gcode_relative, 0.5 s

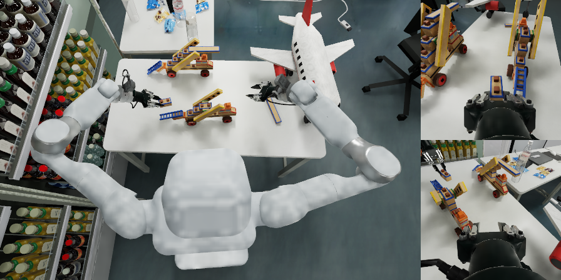R 547 -243 202, 45 54 -71, 81 -59 7, 47. L 571 197 103, 12 -65 -75, -98 -21 2, 31. Camera -27 -25 1216, 32 -1 -95, -6 -100 -1

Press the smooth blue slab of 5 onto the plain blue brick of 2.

T1 G91 G1 X0.8 Y-27.0 Z-17.9 A-4.5 B5.8 C10.7 S47.8
T2 G91 G1 X-44.0 Y-39.5 Z37.6 A2.3 B1.0 C-4.8 S0.0
